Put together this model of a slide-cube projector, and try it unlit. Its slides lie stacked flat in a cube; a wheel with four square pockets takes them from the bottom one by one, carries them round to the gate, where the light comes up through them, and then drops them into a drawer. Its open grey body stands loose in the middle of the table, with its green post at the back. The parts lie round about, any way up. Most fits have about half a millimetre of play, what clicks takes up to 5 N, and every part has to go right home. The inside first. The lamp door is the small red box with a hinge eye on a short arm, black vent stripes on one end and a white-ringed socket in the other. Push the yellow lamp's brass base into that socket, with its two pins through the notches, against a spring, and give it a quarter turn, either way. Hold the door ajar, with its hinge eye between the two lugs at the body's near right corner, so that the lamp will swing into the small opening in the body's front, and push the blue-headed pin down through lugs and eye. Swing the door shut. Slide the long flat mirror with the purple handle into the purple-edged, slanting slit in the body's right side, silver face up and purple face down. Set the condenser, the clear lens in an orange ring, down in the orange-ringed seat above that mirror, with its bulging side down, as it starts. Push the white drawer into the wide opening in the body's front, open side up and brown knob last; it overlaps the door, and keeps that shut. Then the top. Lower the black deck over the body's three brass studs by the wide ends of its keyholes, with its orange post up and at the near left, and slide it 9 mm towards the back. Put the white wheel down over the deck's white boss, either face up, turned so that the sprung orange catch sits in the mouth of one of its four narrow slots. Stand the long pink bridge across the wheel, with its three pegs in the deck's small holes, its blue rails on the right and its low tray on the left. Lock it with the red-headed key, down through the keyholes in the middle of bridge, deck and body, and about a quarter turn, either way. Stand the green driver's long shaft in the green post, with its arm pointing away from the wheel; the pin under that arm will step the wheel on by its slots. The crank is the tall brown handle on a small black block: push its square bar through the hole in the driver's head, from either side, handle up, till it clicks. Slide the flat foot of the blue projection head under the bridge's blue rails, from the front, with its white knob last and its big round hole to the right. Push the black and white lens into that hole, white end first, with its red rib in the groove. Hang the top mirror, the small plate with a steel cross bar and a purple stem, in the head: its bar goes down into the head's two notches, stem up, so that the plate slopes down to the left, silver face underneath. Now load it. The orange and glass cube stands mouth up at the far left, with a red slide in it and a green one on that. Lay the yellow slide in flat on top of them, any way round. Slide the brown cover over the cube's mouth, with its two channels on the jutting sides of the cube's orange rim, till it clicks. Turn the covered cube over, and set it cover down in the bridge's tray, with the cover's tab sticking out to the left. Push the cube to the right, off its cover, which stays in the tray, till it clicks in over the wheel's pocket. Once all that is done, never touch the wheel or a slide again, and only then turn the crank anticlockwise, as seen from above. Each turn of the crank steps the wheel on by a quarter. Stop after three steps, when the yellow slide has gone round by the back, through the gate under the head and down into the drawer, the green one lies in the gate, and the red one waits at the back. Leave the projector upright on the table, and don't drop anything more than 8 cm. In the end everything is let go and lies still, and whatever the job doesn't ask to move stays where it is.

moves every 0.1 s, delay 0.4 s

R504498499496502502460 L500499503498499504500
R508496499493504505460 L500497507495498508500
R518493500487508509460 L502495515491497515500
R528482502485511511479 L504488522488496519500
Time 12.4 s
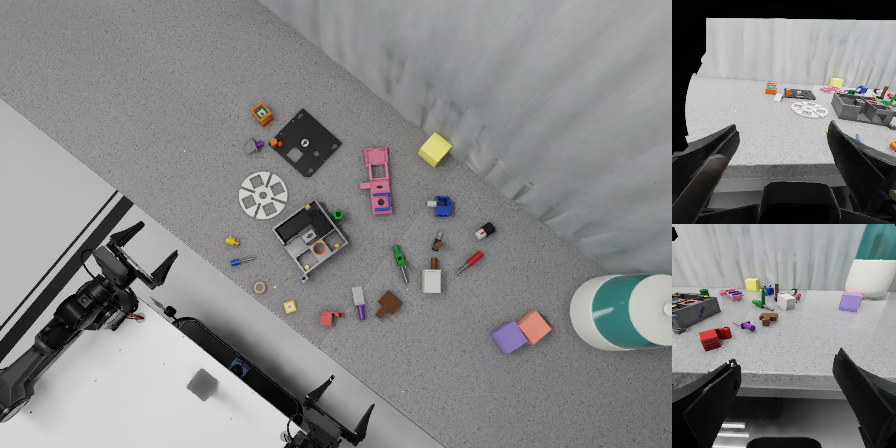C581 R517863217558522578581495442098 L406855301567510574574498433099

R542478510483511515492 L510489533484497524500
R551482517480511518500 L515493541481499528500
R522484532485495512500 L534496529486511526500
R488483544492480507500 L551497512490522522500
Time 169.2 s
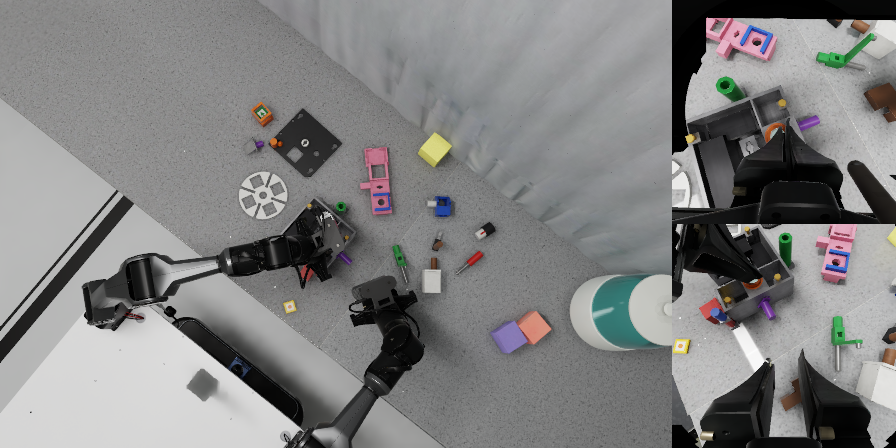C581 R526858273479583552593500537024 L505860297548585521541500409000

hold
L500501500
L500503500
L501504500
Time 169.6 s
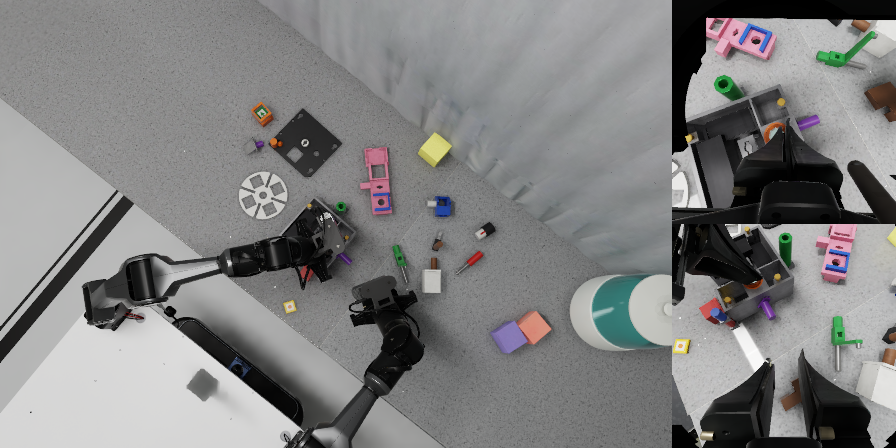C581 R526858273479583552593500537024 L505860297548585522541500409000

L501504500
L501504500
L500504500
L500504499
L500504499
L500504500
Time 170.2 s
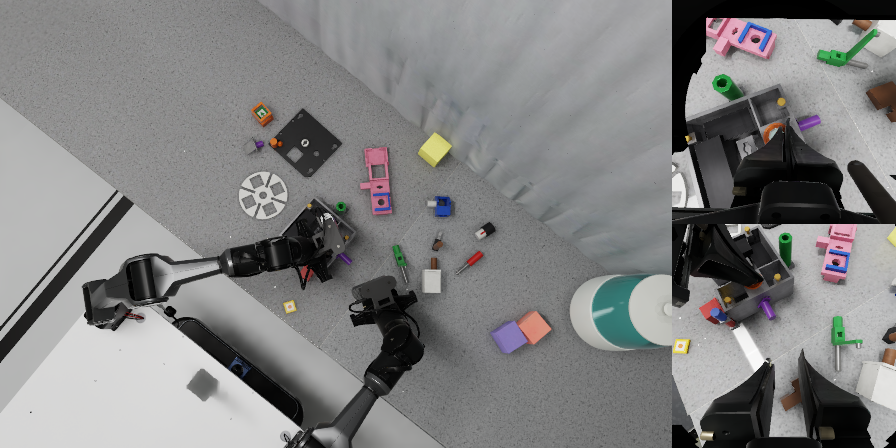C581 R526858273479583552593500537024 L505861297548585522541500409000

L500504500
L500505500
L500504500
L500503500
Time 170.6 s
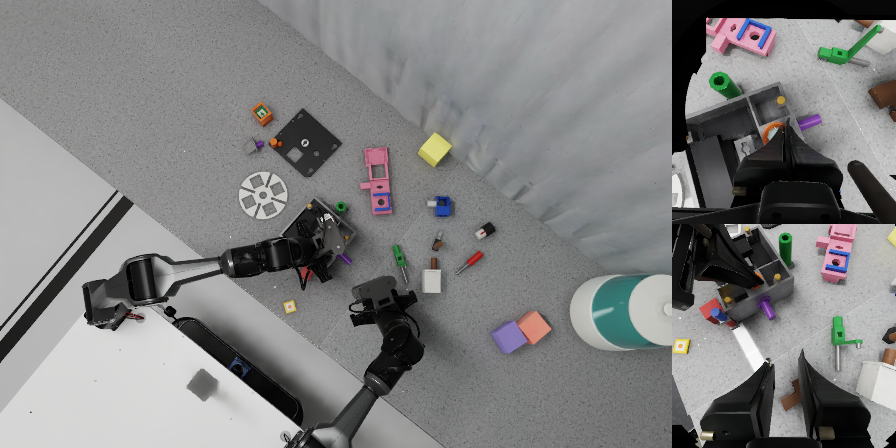C581 R526858273479583552593500537024 L505862297548585522541500409000

L500503500
L500502500
hold
hold
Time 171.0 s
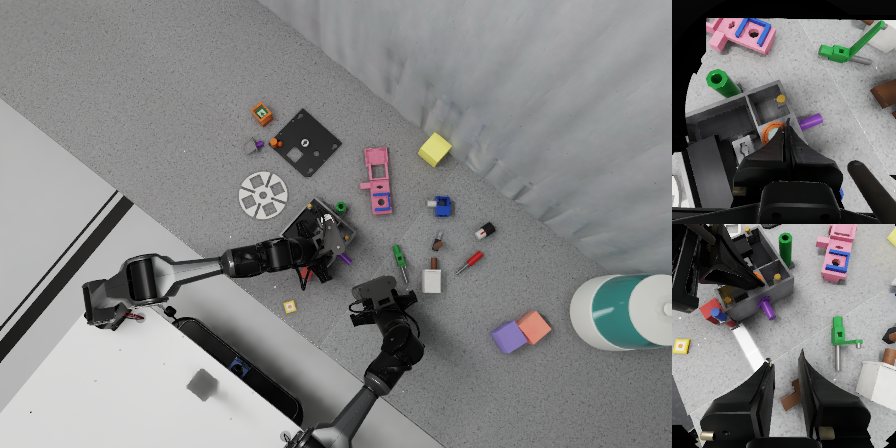C581 R526858273479583552593500537024 L505864297548585522541500409000

hold
hold
hold
hold
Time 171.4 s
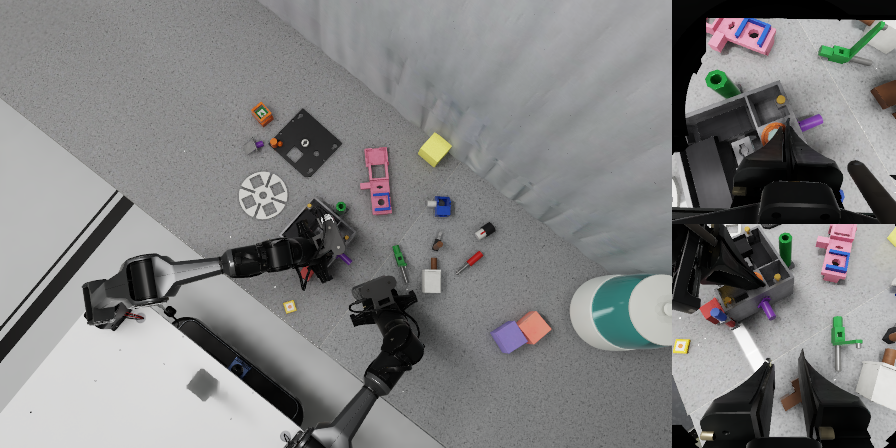C581 R526858273479583552593500537024 L505864297548585522541500409000

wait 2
L499496500
L499491500
L499487500
L499482500
L501483500
L502487500
L502491500
L502491500
L502492500
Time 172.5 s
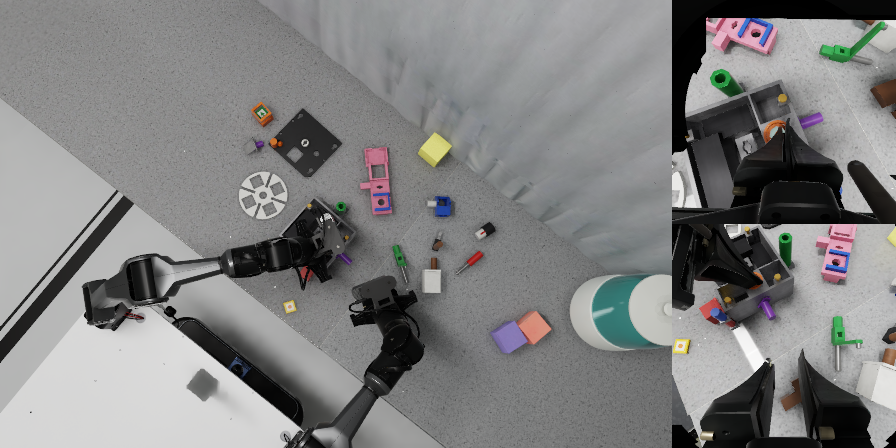C581 R526857273479583552593500537024 L504862297546586522541501409000

L502492500
L502493500
L502495500
L501497500
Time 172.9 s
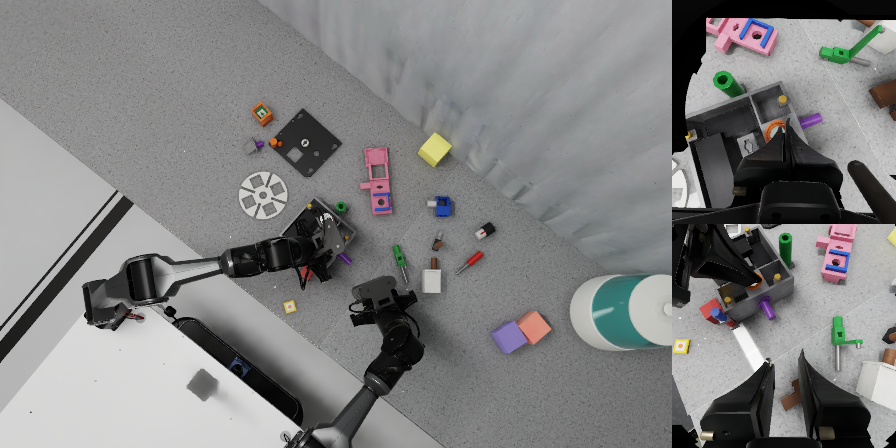C581 R526857273479583552593500537024 L504861297546586522542501409000

hold
hold
hold
R500500500500500500477 L497491499
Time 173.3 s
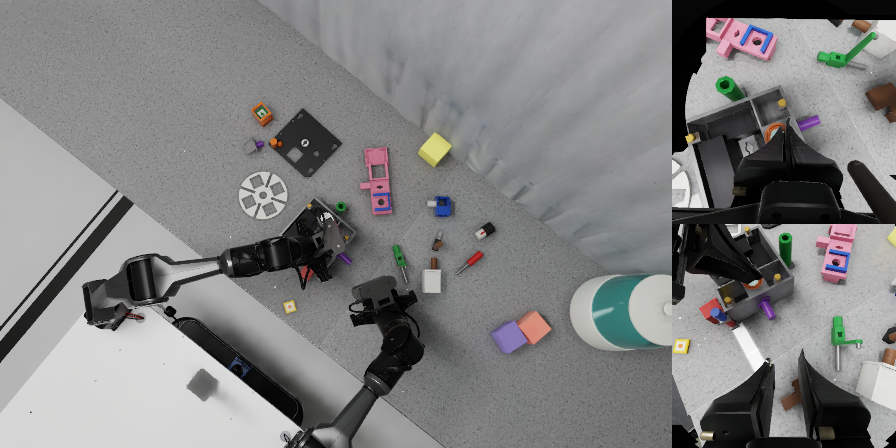C581 R526857273479583552593500537024 L505859297547585522541501409000

R501500500500500500477 L494482498
R500500500500500500490 L476482491500506502500
L460485485500512505500
R490504500500501502500 L443495479500518508500
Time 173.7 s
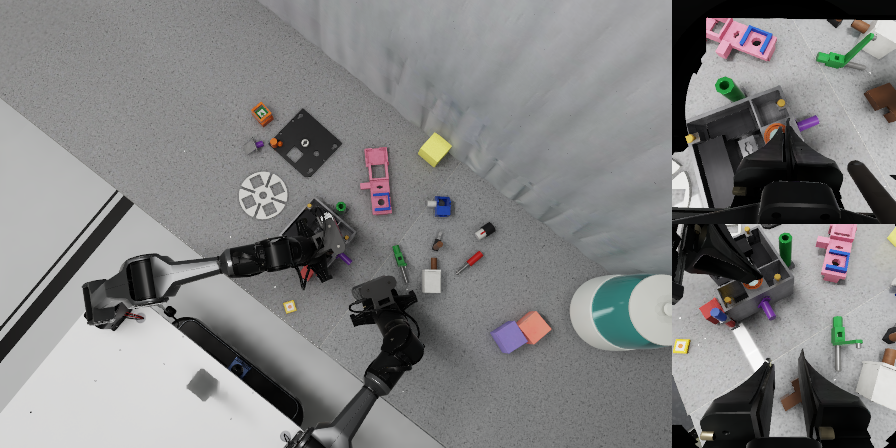C581 R526857273479583552593500537011 L505859297547585522541501409000

R479507501501503505500 L434505476500520510500
R460513501501507510500 L429512475499522511500
R446516502501510514500 L429514476498522510500
R434520502500514517500 L437514478497520508500
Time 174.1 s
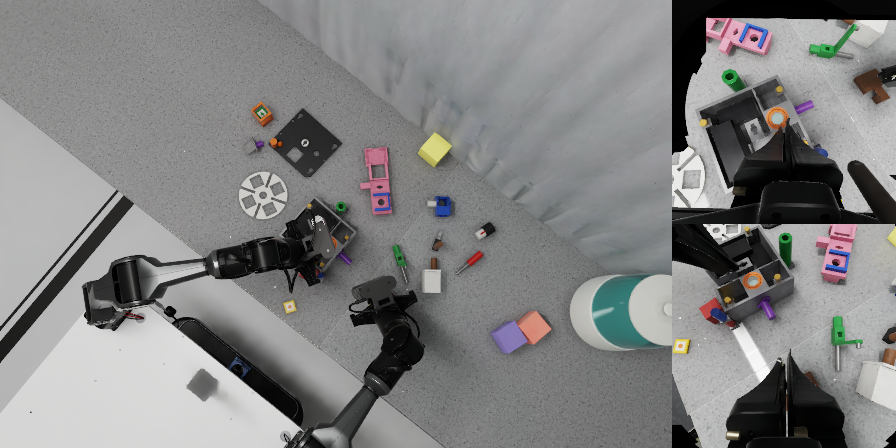C581 R526858273479583552593501537000 L495853292546587517530502405000

R428523501498516519500 L444515480497518507500
R432523501497516518500 L457516484497513507500
R438522502496516516500 L466517487496510507500
R459519507497512511500 L480516491496505506500
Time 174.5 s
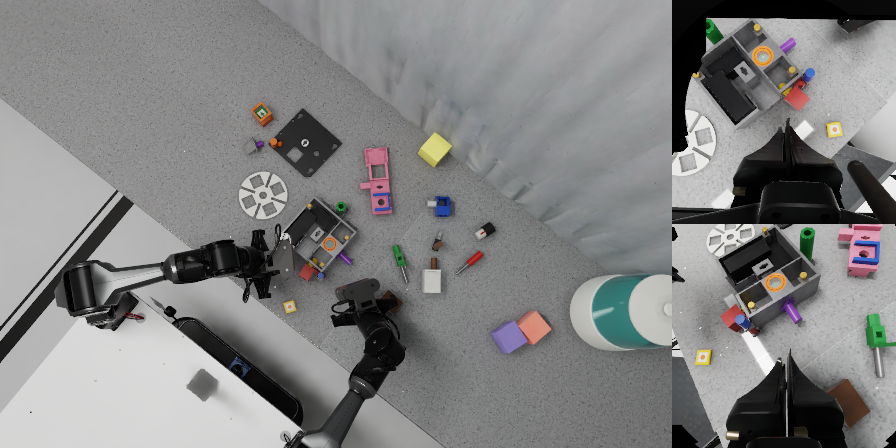C581 R510863272473580553595513529000 L472854284541591506505504400000

R477518512498509507500 L489515494496502505500
R492512510499505503500 L495515496496500505500
R499510506498503501500 L496515497496499505500
R501507502 L497516498496499505500
